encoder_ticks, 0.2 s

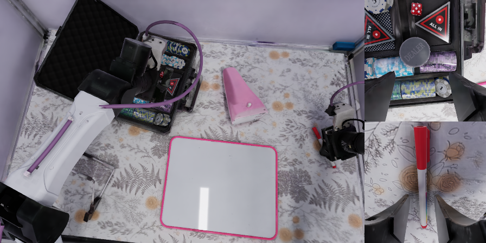R joints -23 119 82 -41 -14 -44, 383 -447 17, 29 14 -95, 39 -92 -2, 34. L joints -21 124 112 -42 -1 -3, 501 117 134, 55 -20 -81, -31 -95 2, 69. Camera 222 3 759, 28 2 -96, 7 -100 0
1790,3398,2983,1579,1890,1550,34,1808,3460,3327,1565,2037,2009,69

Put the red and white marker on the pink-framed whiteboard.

1790,3404,2983,1584,1888,1546,34,1811,3466,3328,1572,2028,2005,70
